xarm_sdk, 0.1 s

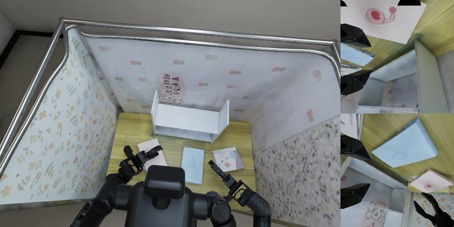R 221 -279 151, 68 58 -45, 20 44 87, 60. L 279 53 132, 51 -64 -57, 41 -40 82, 58. Camera 33 -16 1280, 41 2 -91, 9 -100 2
right.set_servo_cartesian([221.0, -279.2, 150.7, 117.1, 10.7, 136.1])
right.set_gripper_position(471)
left.set_servo_cartesian([279.0, 53.2, 132.0, 124.8, 3.4, 41.0])
left.set_gripper_position(456)

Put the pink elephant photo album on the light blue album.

right.set_servo_cartesian([225.6, -255.5, 142.7, 117.0, 13.2, 140.9])
right.set_gripper_position(474)
left.set_servo_cartesian([270.0, 83.1, 131.9, 123.7, 3.8, 44.1])
left.set_gripper_position(466)
